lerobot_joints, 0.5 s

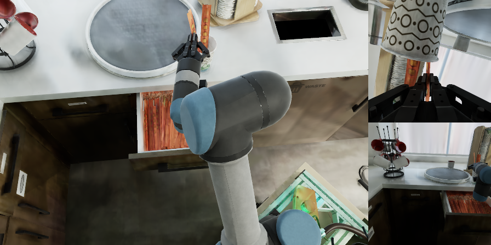R joints -198 -52 114 -242 -119 -195, 631 -189 160, 68 -73 0, 71 66 -26, 5. Camera 124 278 918, 34 -29 -90, -65 -76 0
{"j1.pos": -197.8, "j2.pos": -52.4, "j3.pos": 114.4, "j4.pos": -242.0, "j5.pos": -119.1, "j6.pos": -195.2, "grip.pos": 5}

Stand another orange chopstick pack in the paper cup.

{"j1.pos": -197.7, "j2.pos": -51.1, "j3.pos": 114.2, "j4.pos": -243.0, "j5.pos": -119.2, "j6.pos": -195.9, "grip.pos": 22}
